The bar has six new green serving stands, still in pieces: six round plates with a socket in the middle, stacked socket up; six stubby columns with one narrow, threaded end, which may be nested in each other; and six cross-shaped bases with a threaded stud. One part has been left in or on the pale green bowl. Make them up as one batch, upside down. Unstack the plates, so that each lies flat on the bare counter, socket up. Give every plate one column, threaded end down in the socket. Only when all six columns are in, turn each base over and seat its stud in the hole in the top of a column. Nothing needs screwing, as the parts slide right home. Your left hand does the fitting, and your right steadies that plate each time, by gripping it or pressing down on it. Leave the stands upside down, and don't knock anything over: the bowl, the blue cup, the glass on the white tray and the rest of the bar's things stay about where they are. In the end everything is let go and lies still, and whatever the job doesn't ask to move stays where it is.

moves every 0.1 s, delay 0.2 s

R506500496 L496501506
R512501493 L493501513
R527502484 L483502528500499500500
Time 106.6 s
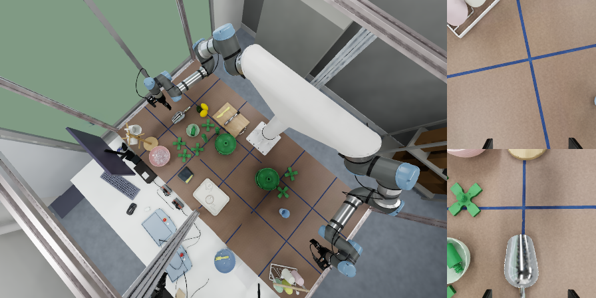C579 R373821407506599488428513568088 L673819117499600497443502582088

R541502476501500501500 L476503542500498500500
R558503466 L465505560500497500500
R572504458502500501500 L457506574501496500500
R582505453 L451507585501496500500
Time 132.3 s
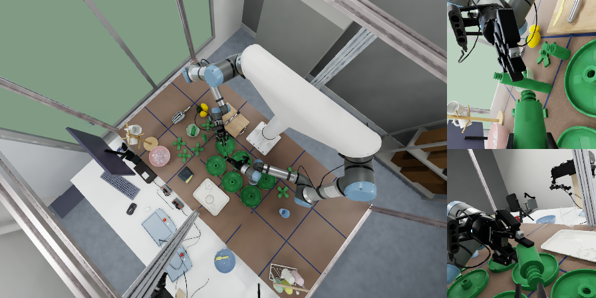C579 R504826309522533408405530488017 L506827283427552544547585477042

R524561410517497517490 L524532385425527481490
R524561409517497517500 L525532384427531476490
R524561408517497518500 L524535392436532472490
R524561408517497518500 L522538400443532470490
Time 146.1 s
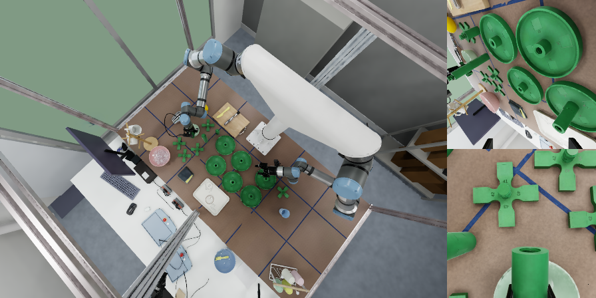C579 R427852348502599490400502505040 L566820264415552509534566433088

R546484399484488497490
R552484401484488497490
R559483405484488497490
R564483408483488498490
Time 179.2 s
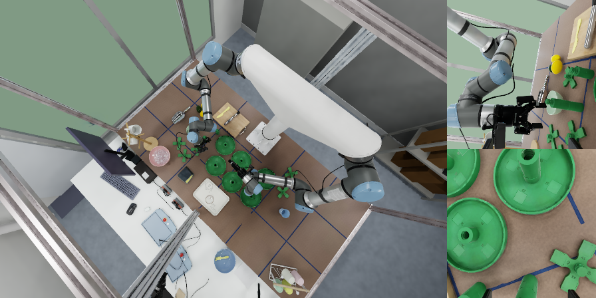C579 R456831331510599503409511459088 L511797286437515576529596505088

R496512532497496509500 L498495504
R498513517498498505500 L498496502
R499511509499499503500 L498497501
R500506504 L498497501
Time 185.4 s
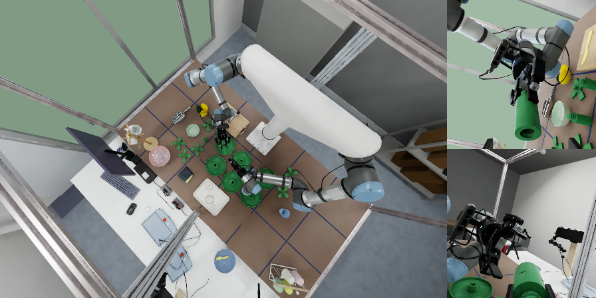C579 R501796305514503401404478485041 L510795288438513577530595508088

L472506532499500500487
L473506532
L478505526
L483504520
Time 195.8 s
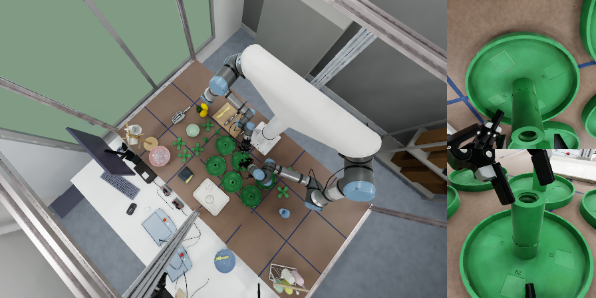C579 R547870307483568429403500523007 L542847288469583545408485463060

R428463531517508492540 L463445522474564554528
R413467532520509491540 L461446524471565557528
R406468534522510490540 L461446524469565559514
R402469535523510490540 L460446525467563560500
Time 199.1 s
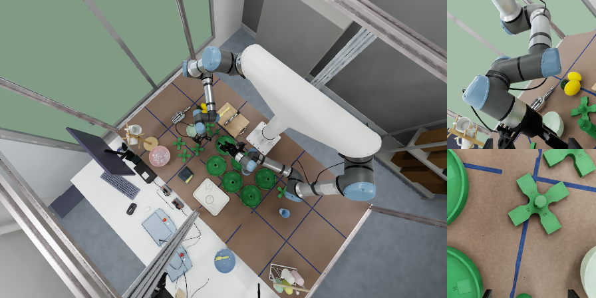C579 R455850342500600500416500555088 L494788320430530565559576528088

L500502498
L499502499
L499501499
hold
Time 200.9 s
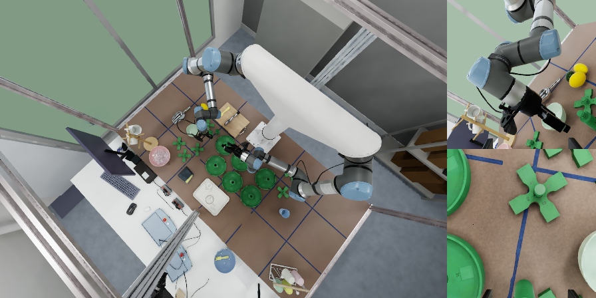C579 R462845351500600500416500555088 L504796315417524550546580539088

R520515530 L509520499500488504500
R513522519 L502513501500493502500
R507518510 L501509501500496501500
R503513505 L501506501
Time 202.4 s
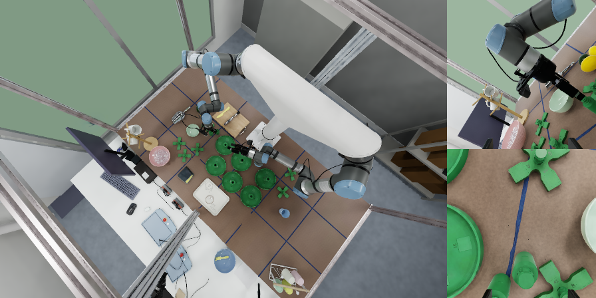C579 R468849361500600500416500555088 L509802315410519538536582544088

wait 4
R501508499500500500472
R502516498500500500472
R502530497500500500472
R502541497
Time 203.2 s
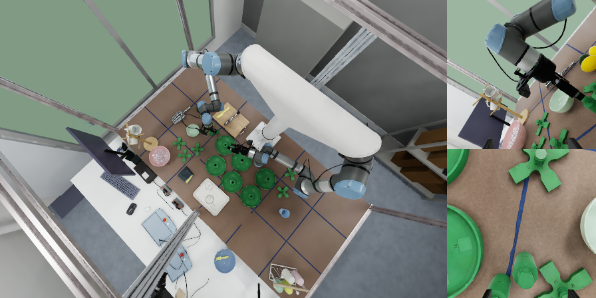C579 R468851360500600500416500555081 L508802314410519538536582544088

R501545497500501500487
R500545498
R500536499
R499528500
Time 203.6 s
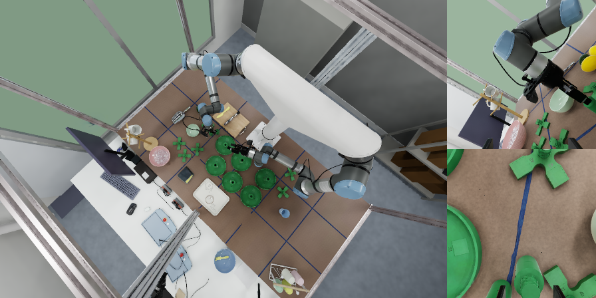C579 R469860359500600500417500555060 L508802314410519538536582544088

R499518500
R499511501
R499507500500500501460
R499504500500500501460
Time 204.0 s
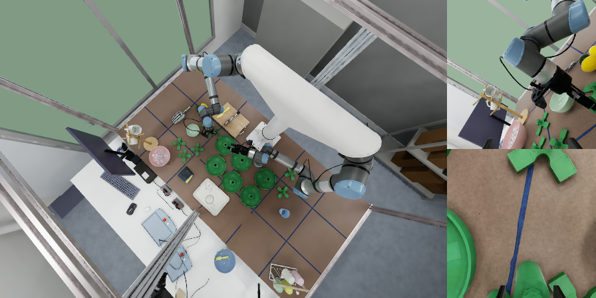C579 R469865359501600500417501555060 L508802314410519538536582544088

R499503500500500501460
R499502500
R499494501500500500460
R499487501500500500460
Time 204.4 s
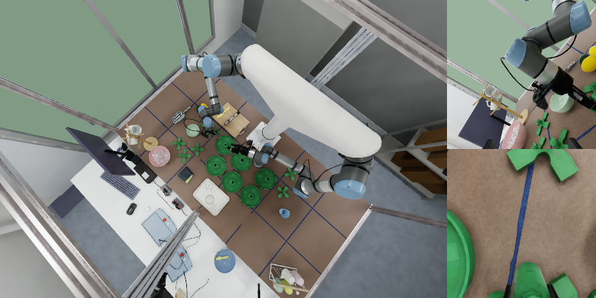C579 R469866359500600500417500555041 L508802314410519538536582544088

R501471499498500499460
R502457497495500497460
R510442487485499491490
R517431478475499485490
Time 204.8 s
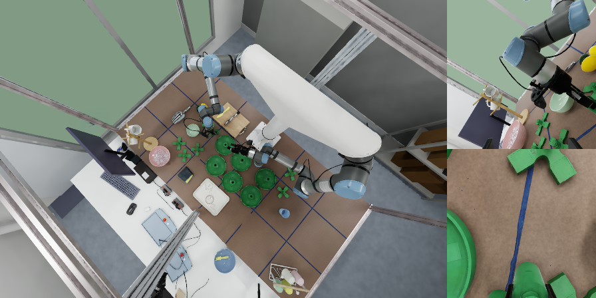C579 R469862359500600499417501555041 L508802314410519538536582544088

R525421467463498477490
R531414459455498472490
R535410455449498469490
R536407455446497467490
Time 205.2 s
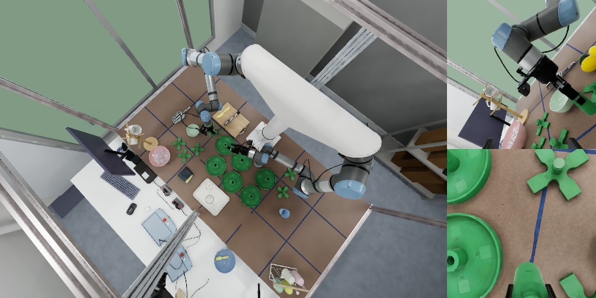C579 R474843350517594470419530550041 L508802314410519538536582544088

R537406455445497466490
R538404456443497465490
R537408456446497467490
R535413457449498468490
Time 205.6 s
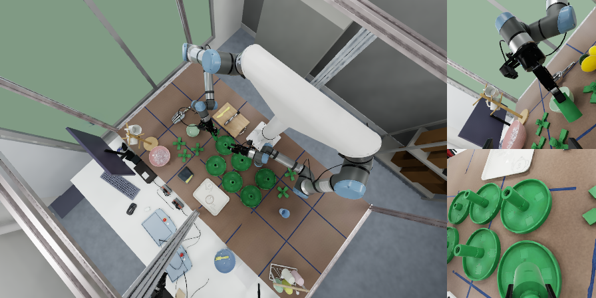C579 R482825340536570438429564530041 L508802314410519538536582544088

R531435462461498475490
R527456466473499482490
R518475476484499489490
R512487484491500494490
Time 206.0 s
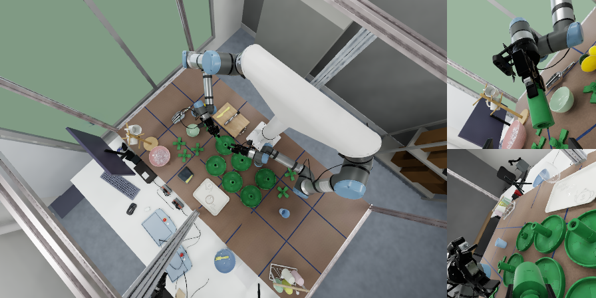C579 R490806329550531419446584499041 L508802314410519538536582544088

R506494491496500497490
R503498496
R501499498
hold
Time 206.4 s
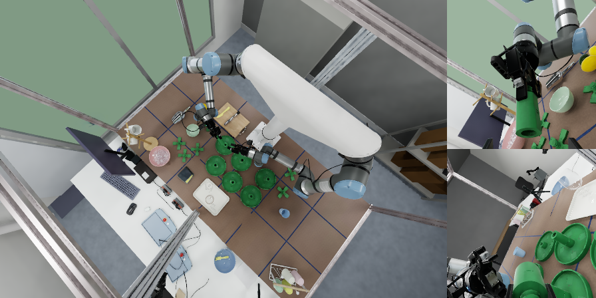C579 R493803325551522417451587493041 L508802314410519538536582544088

hold
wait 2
L492501503500501500472
L484503506501501500472
L474504510501501500472
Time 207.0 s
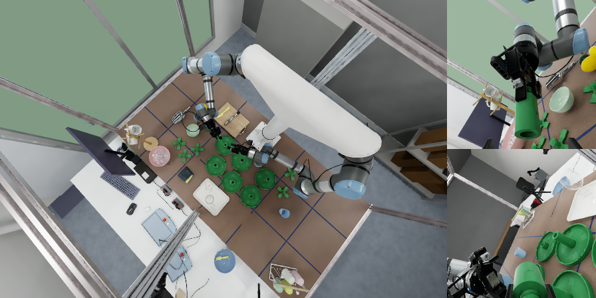C579 R493803325551522417451587493041 L508803315410519538536582544088

L465505512
L463505513501500500487
L463505514
L470504511
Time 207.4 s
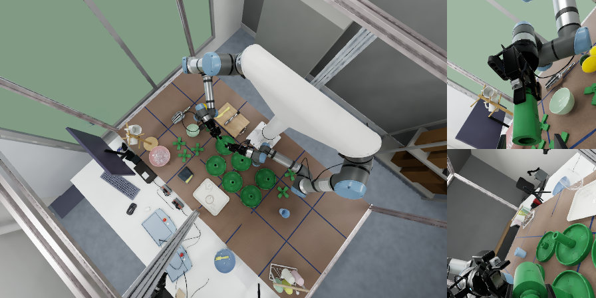C579 R493803325551522417451587493041 L501804318410519539537582545060

L477503509
L485501505
L490500503
L494499501500500501460
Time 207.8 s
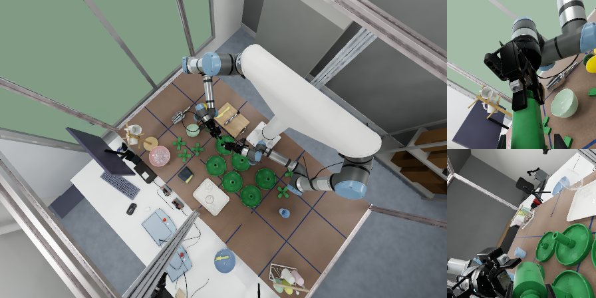C579 R493803325551522417451587493041 L495805320410519539537581545060

L497498500500500501460
L498498500500500501460
L499498499
L499498499500500500460
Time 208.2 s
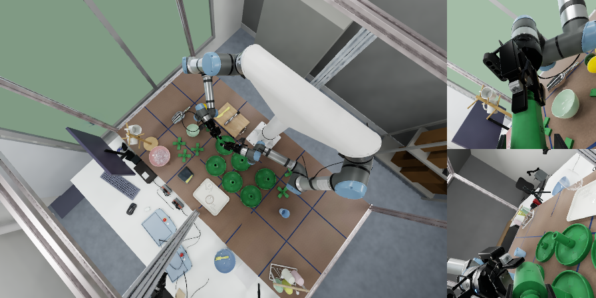C579 R493803325551522417451587493041 L494805321410519539537582545046

L499500500500500500460
R501499500499500500521 L499500500500500500460
R501499500499500500521 L499500500500500500460
R501499500499500500521
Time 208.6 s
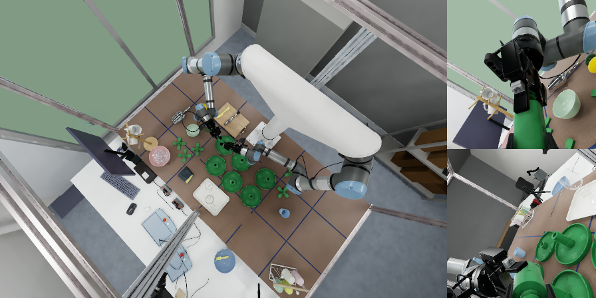C579 R493803325551522417451587493041 L494805320410519539536582545041

R501499500500500500521
R497498506500500500517 L505502492
R492497513 L510504485
R484502526503498502460 L512511486487504500490
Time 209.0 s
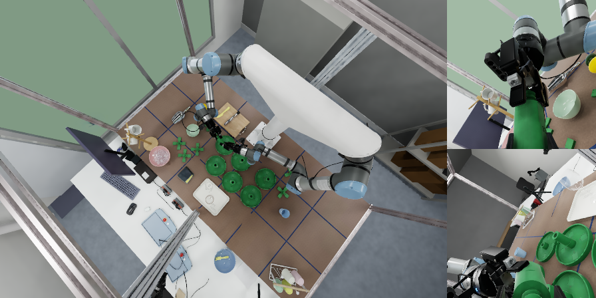C579 R493803326551522417451587492062 L494805320410519539536582545041

R477506538506496503460 L513517489475507500490
R482535536516489509460 L510526499455514500490
R489563531525482514490 L508533507440520500490
R496590525533477518460 L507538513429527500490
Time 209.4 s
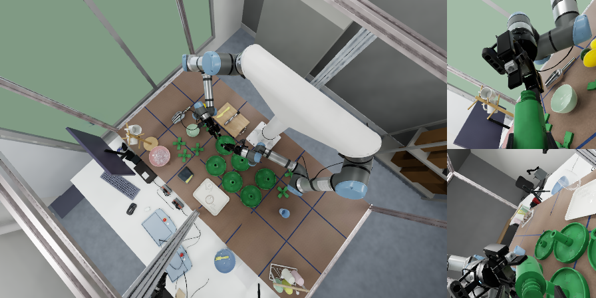C579 R489803331553525419449586494047 L496808318411523540537587532041

R501605520538473521469 L506542516424533499490
R503613518541471522478 L506543518423540498490
R504615517542471523478 L506542520424545497490
R506615516541471522490 L506542521427551496490
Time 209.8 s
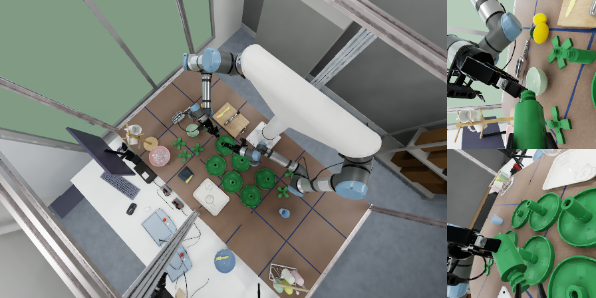C579 R489829337560559445434574507006 L498819321422550537536585461041

R507614515540472520500 L507543522430556494490
R512604513531479515500 L507543522435561493490
R515594510522485510500 L507543522439565491490
R514572507513491505500 L507547520447564489490
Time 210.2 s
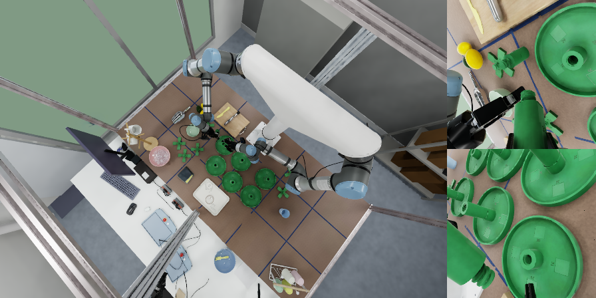C579 R490856340556581481420558512000 L499830326440574530507542410041

R511555504507495503500 L506550519453562488490
R506536502504498502500 L505550515467546490490
R503522501 L504548510479531493490
R502512500 L504538506489518496490
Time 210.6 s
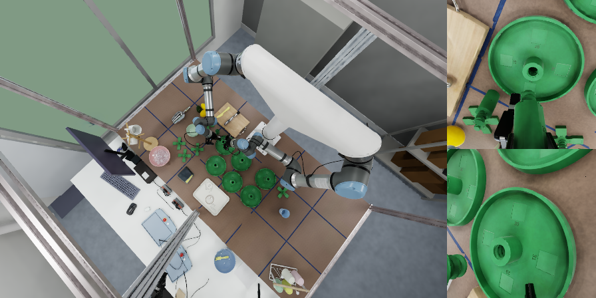C579 R493870341554584491417555512000 L500840330458588522466507406041

R501506500 L503529504495509498490
R500503500 L502518503498504499490
R500502500 L501510503
L501505502
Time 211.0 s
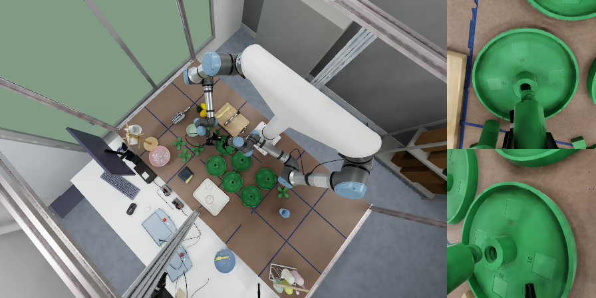C579 R494873341554584492417554512000 L500849331464591519453500412041

L501503502
L501501502
L501501502
hold
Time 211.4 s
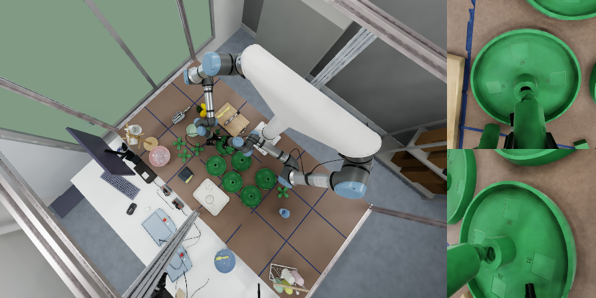C579 R494873341554584492417554513000 L500850331464591519453500412041

hold
hold
hold
hold
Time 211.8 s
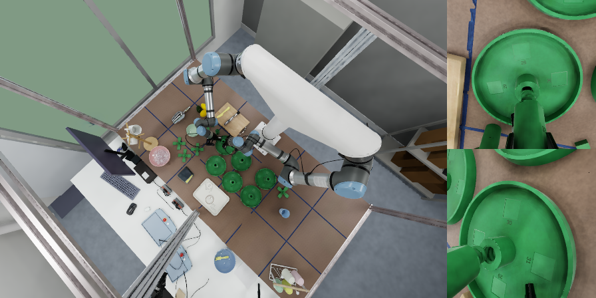C579 R494873341554584492417554513000 L500850331464591519452500412041

R500503500
R500506500
R499508500 L499501500
R500508500 L498503500
R500507500 L498504500
R500505500 L498505500
R500504500 L498505500
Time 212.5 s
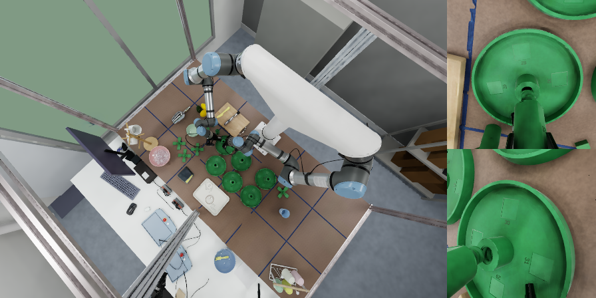C579 R494875341554584492417554513000 L500851331464591519452500412041

R500504500 L499505500
R500504500 L498505501
R501503500 L496505502
R501503500 L495505502
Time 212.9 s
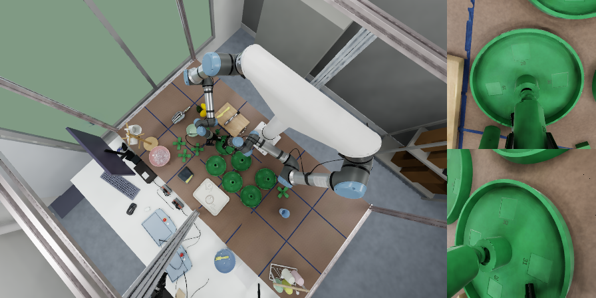C579 R494875341554584492417554513000 L500852331464591519452500412041

R501502500 L494504503
R500502500 L497504502501500502490
R500502501 L499504501502500503490
R499502501 L502503499503500506490
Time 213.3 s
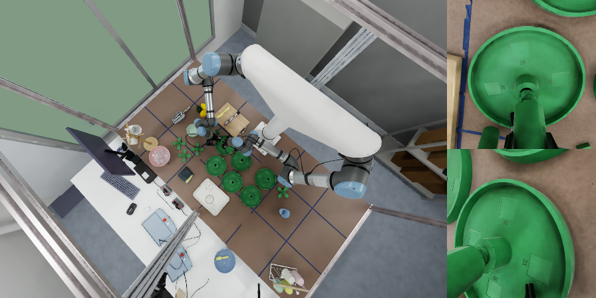C579 R494876341554584492417554512000 L499853332464591519452500412041

R499502501 L506504497504500509490
R499502501 L509505496506500512490
R499502501 L511505495507500514490
R499502501 L512507494508500516490
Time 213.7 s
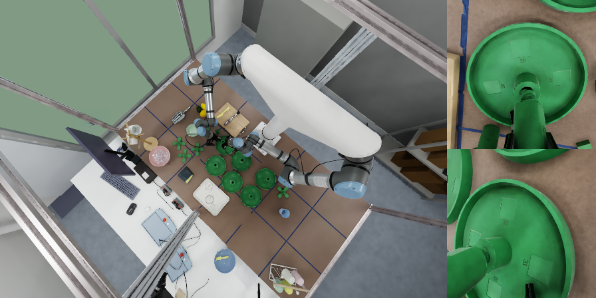C579 R494876341554584492417554512000 L500854331458588523452500412041

L513509494509500517490
L512511494508500516490
L511512495507500514490
L508511496505500509490
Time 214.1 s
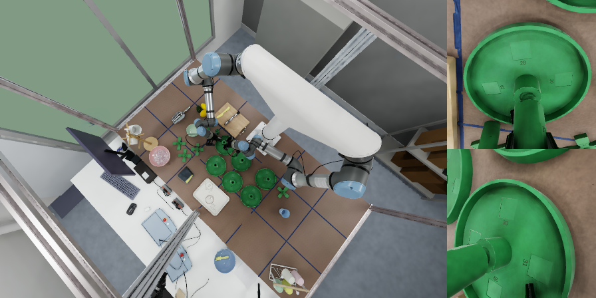C579 R494876341554584492417555512000 L502855330447580529452500412041

L506511497503500506490
L504508498502500503490
L503507498
L502505499
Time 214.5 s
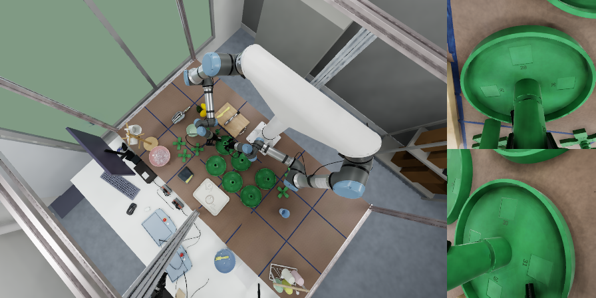C579 R494876341554584492417555512000 L503857330442575531452500412041

L502504499
L501503499
L501503499
L501502499
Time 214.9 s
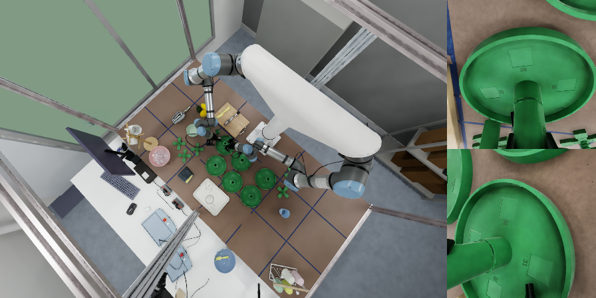C579 R494876341554584492417555512000 L503858330441574532452500412041

L501502499
hold
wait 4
L501501500499500499519
L501500500500500499519
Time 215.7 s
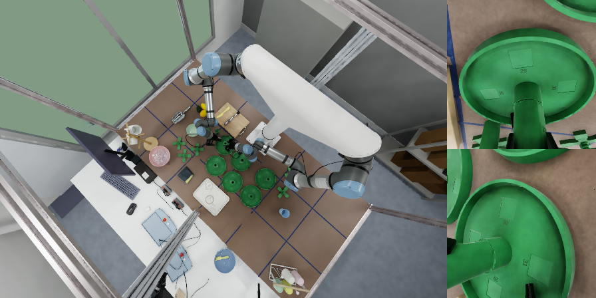C579 R494876341554584492417555512000 L504858329441574532452500412041

L502494499499500499519
L504487498500500500519
R498495501 L509470495502498500540
R496488501 L513455492504497499528
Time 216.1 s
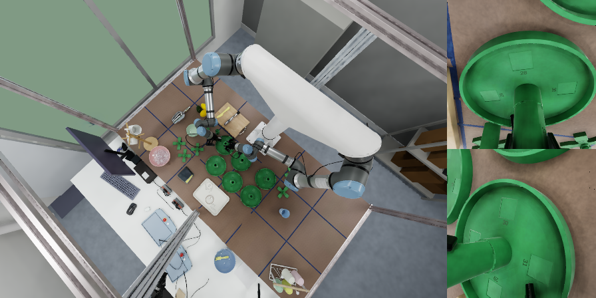C579 R494876341554584492417555512000 L505858329442575531452500412060

R492472504500500501540 L524447481518487493528
R488457505500500502540 L534443470531477487528
R486442519502502512540 L543443460546467480514
R484433532504503522540 L550443454555460476500
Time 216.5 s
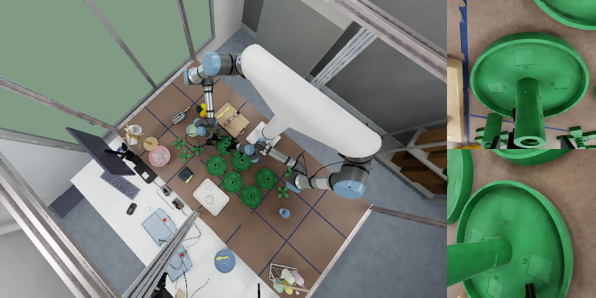C579 R493872341553584492417554512000 L509849326443575534458509410088

R483426545506505533540 L553443450561456473500
R482421556508506541540 L555443448564454472500
R483439558508506542540 L556443447566453471500
R484458557508506541540 L557443446567453470500
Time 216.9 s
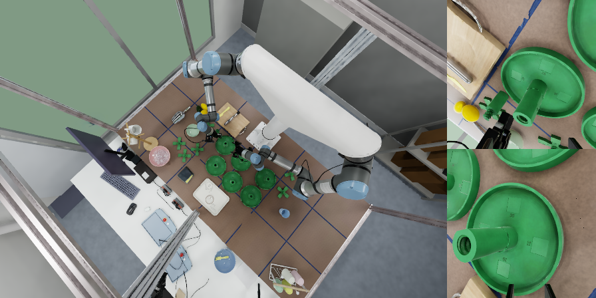C579 R489857348536593493408536517040 L521836315444568547496555417088

R487482543506504531536 L558443445569452470500
R490501529504503521521 L560442444570451469500
R494506516502501512509 L561441442572449469500
R497507508501500506508 L562439440574448468500
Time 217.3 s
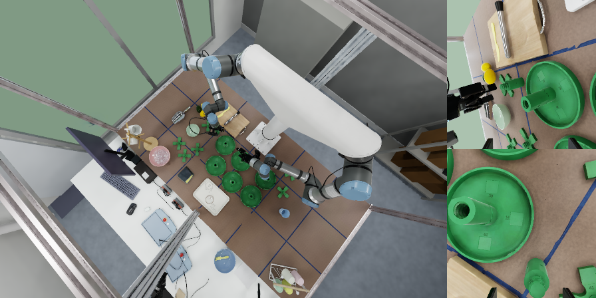C579 R486848361505600499403505523080 L533825303438555557537584459088

R498504504 L558441442571449470500
R499502502 L554444445569451471500
L534457461556461477500
L516471478543471483500
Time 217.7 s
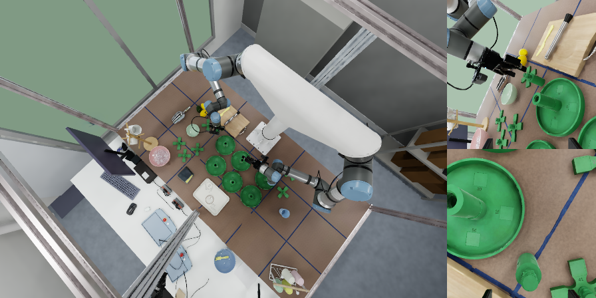C579 R485850362500600500403500523088 L545813290428541555560577522088

L504482490528481490500
L498490497516490494500
L497493500508495498500
L498495501504498499500
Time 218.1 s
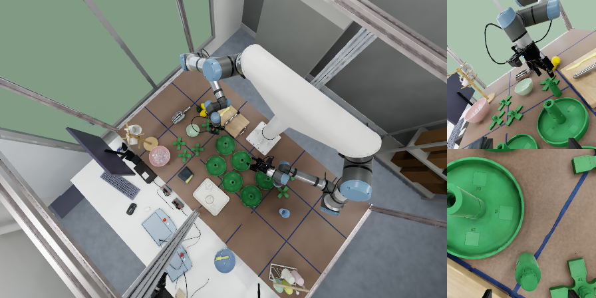C579 R485850363500600500403500523088 L550807284420534550560553560088

L499495501
L499496502
L499496502
L499497501
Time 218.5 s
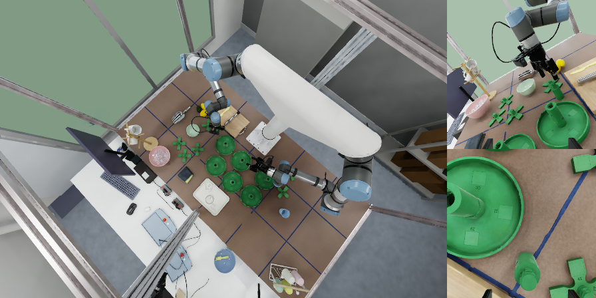C579 R485850363500600500403500523088 L549807284420534550560551562088

L499498501
hold
hold
hold
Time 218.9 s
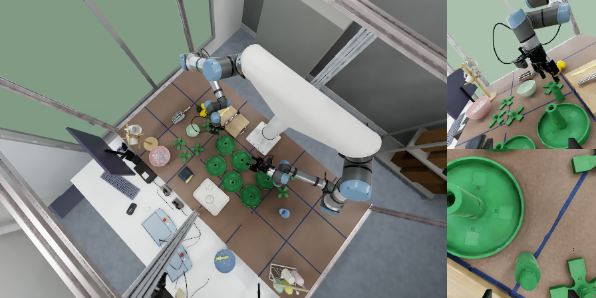C579 R485850363500600500403500523088 L549806285420533550560551562088

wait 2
R500507500500500500472
R501515500500500500472
R501529499500500500472
R501540499
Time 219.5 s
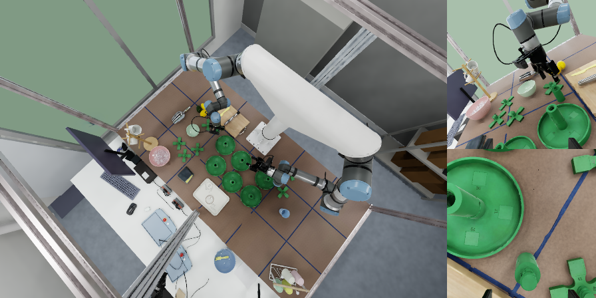C579 R485851363500600500403500523081 L549806285420533550560551562088

R500544499500500500487
R500544499
R500535500
R500527500
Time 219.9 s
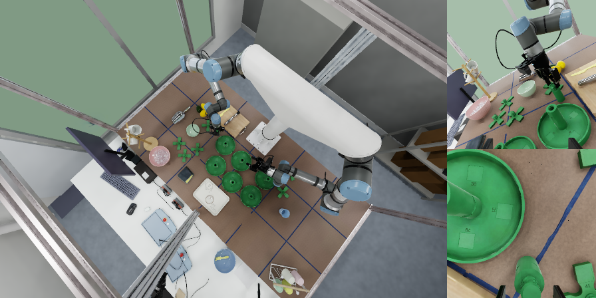C579 R485860363500600500403500523060 L549806285420533550560551562088

R500518500
R500511500
R499506500500500500460
R499504500500500500460
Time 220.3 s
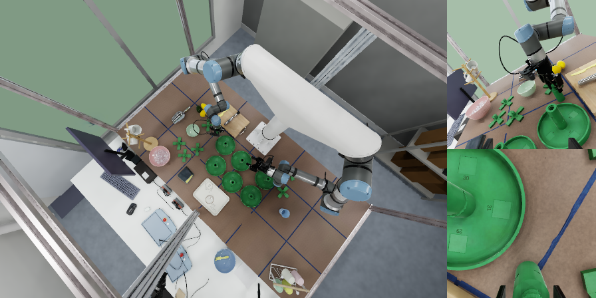C579 R486865363500600500403500523060 L549806285420533550560551562088

R500502500500500500460
hold
R500493500500500500460
R500486500500500500460
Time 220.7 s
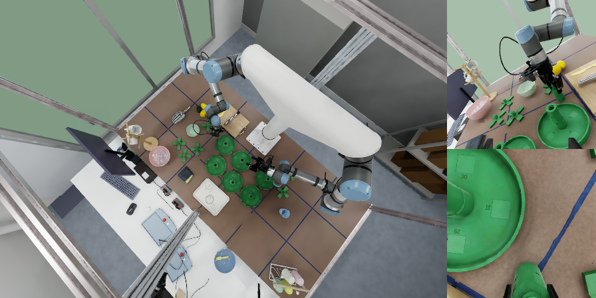C579 R485866362500600500403501523041 L549806285420534550560551562088

R502471497498500500460
R504457494497500499460
R514445482490498495490
R523437470484496492490
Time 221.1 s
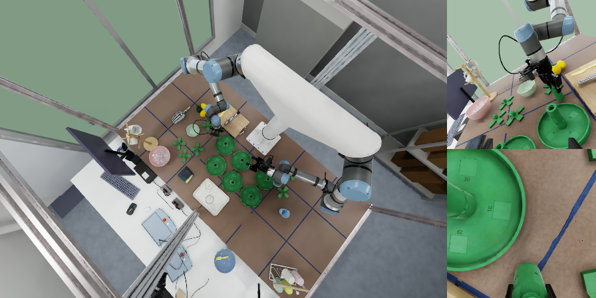C579 R486862362500600499403501523041 L549806285420534550560551562088

R534432456476493488490
R542429445470491485490
R548429438466490484490
R551429434464489482490
